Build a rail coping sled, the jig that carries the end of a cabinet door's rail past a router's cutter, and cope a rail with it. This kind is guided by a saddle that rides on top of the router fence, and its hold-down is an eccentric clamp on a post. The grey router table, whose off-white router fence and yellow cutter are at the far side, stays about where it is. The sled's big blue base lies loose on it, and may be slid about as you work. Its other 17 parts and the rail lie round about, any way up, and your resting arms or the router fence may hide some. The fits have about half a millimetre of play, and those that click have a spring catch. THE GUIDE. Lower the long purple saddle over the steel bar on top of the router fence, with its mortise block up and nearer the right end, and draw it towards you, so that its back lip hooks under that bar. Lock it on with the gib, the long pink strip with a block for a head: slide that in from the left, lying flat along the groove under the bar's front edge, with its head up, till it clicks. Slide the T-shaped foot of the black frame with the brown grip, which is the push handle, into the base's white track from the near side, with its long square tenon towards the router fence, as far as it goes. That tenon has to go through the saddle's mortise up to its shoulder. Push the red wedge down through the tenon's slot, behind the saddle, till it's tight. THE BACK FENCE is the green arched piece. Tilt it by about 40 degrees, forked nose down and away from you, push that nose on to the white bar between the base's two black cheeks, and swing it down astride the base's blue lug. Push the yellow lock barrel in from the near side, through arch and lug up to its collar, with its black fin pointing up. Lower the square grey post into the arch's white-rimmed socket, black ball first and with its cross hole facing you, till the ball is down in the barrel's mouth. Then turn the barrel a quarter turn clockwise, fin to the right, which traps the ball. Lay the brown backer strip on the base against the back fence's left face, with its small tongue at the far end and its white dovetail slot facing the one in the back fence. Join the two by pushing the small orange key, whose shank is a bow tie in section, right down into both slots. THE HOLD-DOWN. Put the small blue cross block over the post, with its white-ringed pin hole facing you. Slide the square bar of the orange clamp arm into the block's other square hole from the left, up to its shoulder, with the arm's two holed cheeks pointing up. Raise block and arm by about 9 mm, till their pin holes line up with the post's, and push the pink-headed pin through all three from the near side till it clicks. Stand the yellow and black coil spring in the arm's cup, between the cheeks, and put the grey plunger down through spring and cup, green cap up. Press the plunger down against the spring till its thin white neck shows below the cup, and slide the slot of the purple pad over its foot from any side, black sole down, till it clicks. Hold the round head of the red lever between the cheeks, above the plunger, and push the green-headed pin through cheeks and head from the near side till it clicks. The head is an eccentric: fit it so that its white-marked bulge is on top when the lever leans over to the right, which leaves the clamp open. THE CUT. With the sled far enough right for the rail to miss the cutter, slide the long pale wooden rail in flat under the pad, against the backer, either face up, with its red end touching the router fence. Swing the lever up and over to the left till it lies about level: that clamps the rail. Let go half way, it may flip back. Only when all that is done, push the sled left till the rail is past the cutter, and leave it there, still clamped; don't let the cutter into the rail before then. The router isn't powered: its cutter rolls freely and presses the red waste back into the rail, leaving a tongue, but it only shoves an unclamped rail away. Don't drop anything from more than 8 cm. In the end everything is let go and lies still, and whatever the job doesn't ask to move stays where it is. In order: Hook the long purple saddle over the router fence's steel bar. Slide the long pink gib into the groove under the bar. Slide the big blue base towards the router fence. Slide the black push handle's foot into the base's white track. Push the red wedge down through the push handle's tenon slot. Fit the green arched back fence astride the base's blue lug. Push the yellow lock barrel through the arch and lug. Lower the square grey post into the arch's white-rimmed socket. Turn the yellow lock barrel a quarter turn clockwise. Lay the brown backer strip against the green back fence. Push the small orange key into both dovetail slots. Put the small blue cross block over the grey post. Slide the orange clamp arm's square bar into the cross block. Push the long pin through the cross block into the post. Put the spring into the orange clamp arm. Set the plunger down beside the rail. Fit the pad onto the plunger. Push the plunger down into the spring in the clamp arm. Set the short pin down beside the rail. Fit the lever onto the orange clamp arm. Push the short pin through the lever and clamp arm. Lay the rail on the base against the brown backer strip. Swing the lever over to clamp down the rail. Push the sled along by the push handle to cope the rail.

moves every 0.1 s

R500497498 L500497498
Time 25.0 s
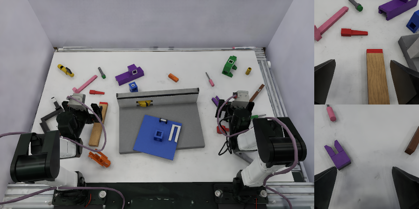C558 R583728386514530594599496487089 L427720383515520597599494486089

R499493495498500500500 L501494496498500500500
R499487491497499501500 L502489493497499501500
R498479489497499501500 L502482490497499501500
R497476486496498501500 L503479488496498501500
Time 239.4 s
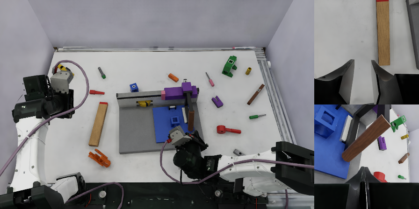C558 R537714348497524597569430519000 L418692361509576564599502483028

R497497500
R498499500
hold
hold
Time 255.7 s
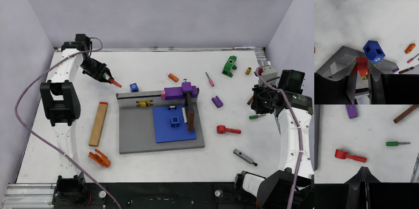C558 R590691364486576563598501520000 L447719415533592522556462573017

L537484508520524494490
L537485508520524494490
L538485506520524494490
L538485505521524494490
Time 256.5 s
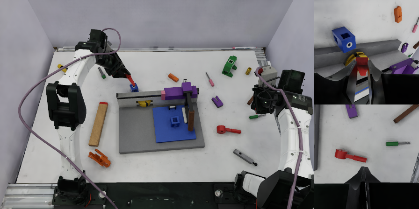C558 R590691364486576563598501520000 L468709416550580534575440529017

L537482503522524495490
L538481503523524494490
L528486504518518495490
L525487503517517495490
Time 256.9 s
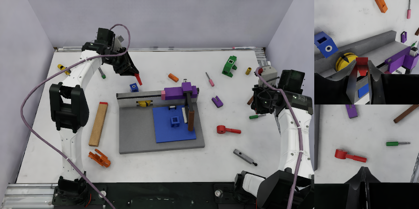C558 R590691364486576563598501520000 L478705415558573536577436505017

L523488503516516495490
L524488502516516495490
L518491503513513496490
L517491502512512496490
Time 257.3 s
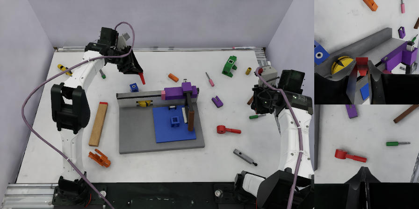C558 R590691364486576563598501520000 L482702415563568537575435491017

L516491502511511496490
L515491502511510496490
L515490502511510496490
L515490502510510496490
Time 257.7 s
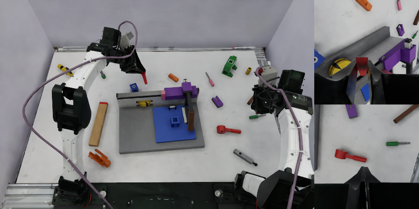C558 R590691364486576563598501520000 L485701415566566537574435483017

L515491501510510496490
L514492502510510496490
L511492503509508496490
L509493503507507496490
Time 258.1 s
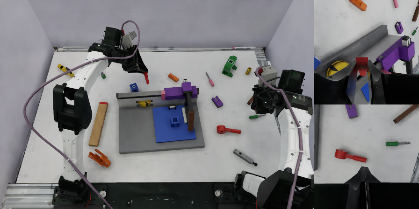C558 R590691364486576563598501520000 L487700415568564536573436477017

L507494503506505496490
L506494503506505496490
L506494503506505496490
L506495503505505496490
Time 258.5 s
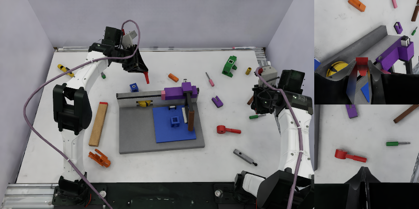C558 R590691364486576563598501520000 L488700415568563536572435476017

L505496502505504497490
L505497502505504497490
L505497503505504497490
L505497503504504497490
L505497503504504497490
L505497503504504497490
L505497503504504497490
L505497503504504497490
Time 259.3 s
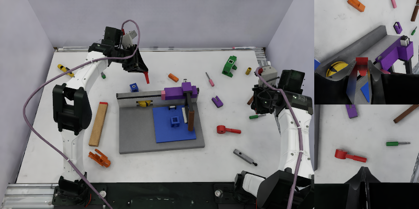C558 R590691364486576563598501520000 L488699415569563536572435476017

L505497503504504497490
L505498503504504497490
L504499503503503498490
L502501502502502499490
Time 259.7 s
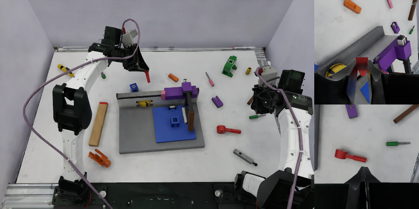C558 R590691364486576563598501520000 L489698415571560536570435472017

L501502501
L501503501
L501503501
L501503501
L501503501
L501503501
L501503501
L511497499506506499490
L521492497511511498490
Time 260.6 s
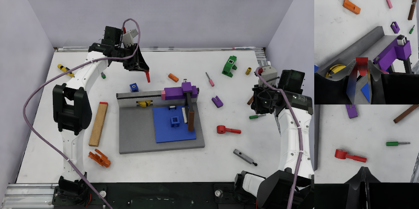C558 R590691364486576563598501520000 L490697415572559536569435468017

L530487495516516497490
L535483494519518497490
L534481494521518496490
L532479495522518496490
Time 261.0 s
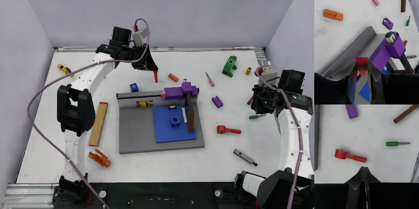C558 R590691364486576563598501520000 L500694413579552532560440448017

L531477496523518495490
L531475494523518495490
L531474494523517495490
L532472493524517495490
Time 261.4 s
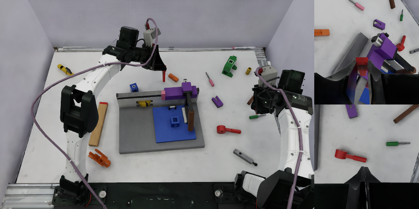C558 R590691364486576563598501520000 L509690410586543526547450428017

L531471494524517494490
L530470495524516494490
L527472495523515494490
L525476496522514494490
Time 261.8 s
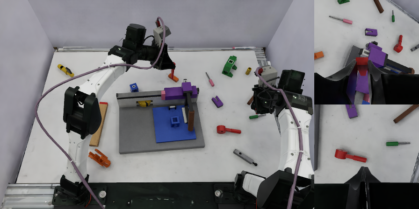C558 R590691364486576563598501520000 L518682407592534520532464412017

L524481496519513495490
L522484496518512495490
L521486497516510495490
L520493497514509496490
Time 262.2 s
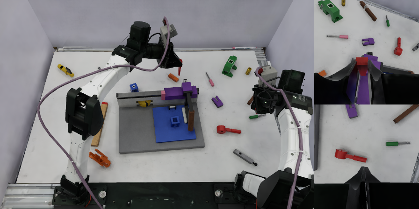C558 R590691364486576563598501520000 L525676405596526514520479404017

L517496499512508497490
L516497499511507497490
L514498501509506497490
L512502503507505498490
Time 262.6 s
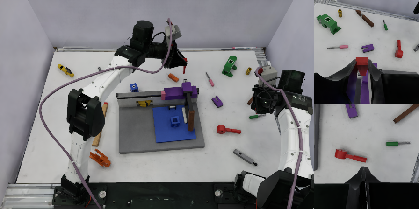C558 R590691364486576563598501520000 L529672402597521509512489401017

L511506503505504499490
L510509504505503499490
L508520506
L506528506
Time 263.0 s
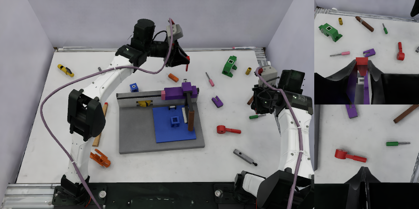C558 R590691364486576563598501520000 L531668402598518507508497400017

L505533507
L503536506496500502490
L503532506497500502490
L503531506497500502490
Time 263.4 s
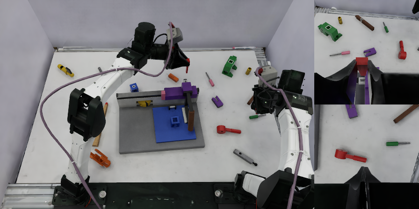C558 R590691364486576563598501520000 L531672402598518507507497400017

L503530506497499502490
L503530506496499502490
L502531506496499502490
L502527505496499502490
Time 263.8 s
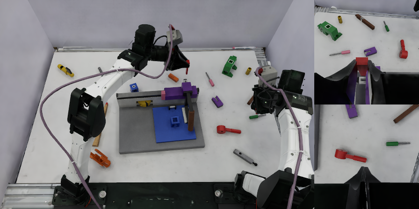C558 R590691364486576563598501520000 L531674402598517507507497400017

L502525505496499502490
L502523505496499502490
L502522505496499502490
L502523505495499503490
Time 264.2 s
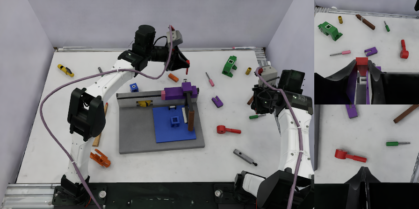C558 R590691364486576563598501520000 L531675402598517507507498400017

L502523504495499503490
L502523504495499503490
L502523504495499503490
L501523504495499503490
L502523504495499503490
L501523504495499503490
L502523504495499503490
L501523504495499503490
L502523504495499503490
L502523504495499503490
L502523504495499503490
L502522504495499503490
L501522504495499503490
L501520504496499502490
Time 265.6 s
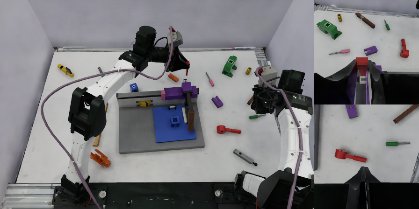C558 R590691364486576563598501520000 L532677403598518507507497400017

L501515503497499502490
L500512502497499502490
L500512502497499502490
L500512502497499502490
L500512502497499502490
L500512502497499502490
L501515502497499502490
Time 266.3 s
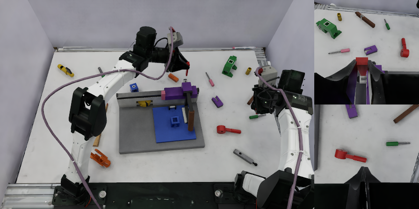C558 R590691364486576563598501520000 L532678403598518507507496400017

L501517501497499501490
L501514501
L500512501
L502507501
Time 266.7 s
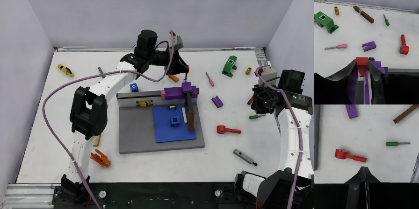C558 R590691364486576563598501520000 L531683403598520506507493401017

L502504502
L502504501
L502502502
L502503502
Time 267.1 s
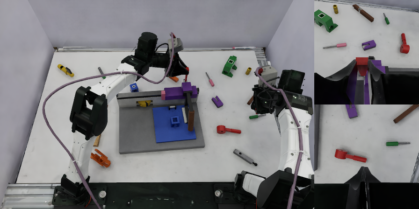C558 R590691364486576563598501520000 L532685402598520506507493401017

L502503502
L502500502
L501499502
L501498503
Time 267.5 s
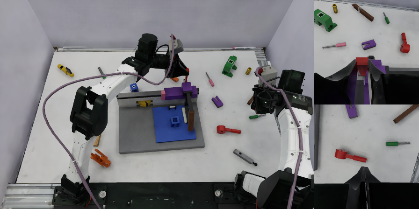C558 R590691364486576563598501520000 L532686402598520505507493400017

L501497503
L501497503
L500498503
L500498503
L500497503
L500498503
L500498503
L500498503
L500498503
L500498503
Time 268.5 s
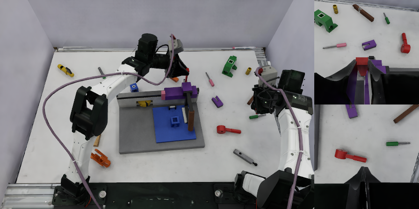C558 R590691364486576563598501520000 L532686402598520506507494400017

L500498502
L500498502
L500498501
L500497501
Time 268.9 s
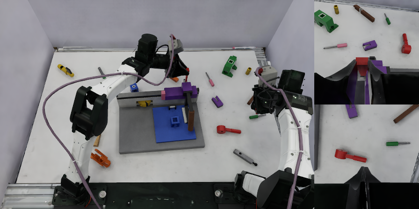C558 R590691364486576563598501520000 L532686403598519506508494401017

L500498501
L500498501
L500498501
L500498501
L500498501
L500498501
L500498501
L500498500
L500499500
L500500500
L500501500
L500502500
L500503499
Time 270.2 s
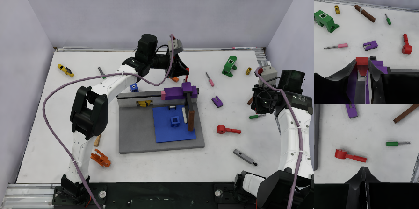C558 R590691364486576563598501520000 L532687403598519507508494401017

L500503499
L500503499
L500501499500501501490
hold
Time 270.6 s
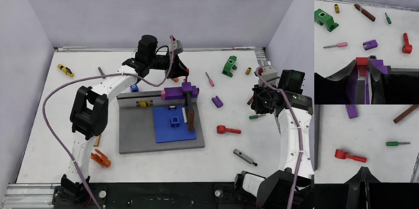C558 R590691364486576563598501520000 L532688403598519507508494401017

hold
hold
hold
hold
hold
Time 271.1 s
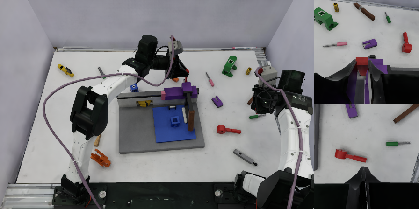C558 R590691364486576563598501520000 L532688402598520506508493401017

L501498500
hold
hold
hold
L501501499
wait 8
L501500500501500499490
hold
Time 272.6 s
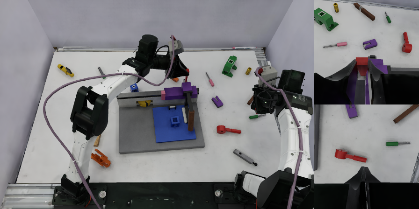C558 R590691364486576563598501520000 L532688403598520506508494400017

hold
L500502500500499499490
L499502500
L499503499
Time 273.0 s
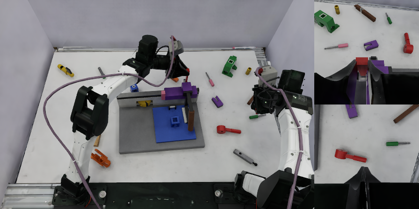C558 R590691364486576563598501520000 L533688403598519507508495400017

hold
hold
hold
hold
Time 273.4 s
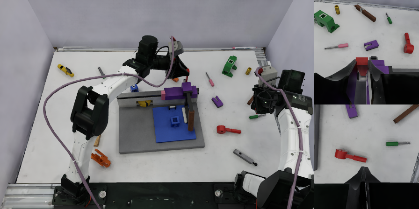C558 R590691364486576563598501520000 L533688403598519507508496400017

hold
hold
hold
hold
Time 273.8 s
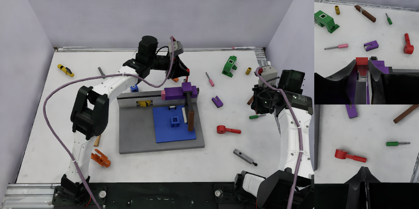C558 R590691364486576563598501520000 L533688403598518507508495400017

L498499499
L498500498
L498500498
L498500498
L498500498
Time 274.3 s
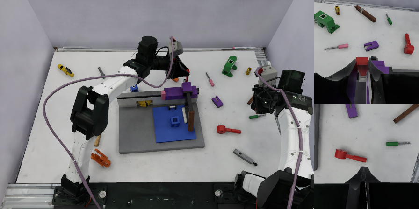C558 R590691364486576563598501520000 L533688403598518507508496400017

L498500498
L498500498
L498500499
L498500499
hold
L498500499
L498500499
L498500499
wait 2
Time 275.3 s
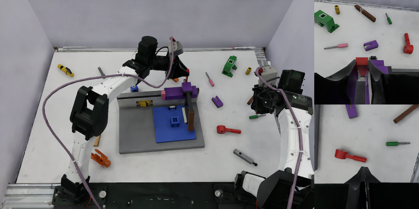C558 R590691364486576563598501520000 L532688402598519507508495400017

hold
hold
hold
L501496500
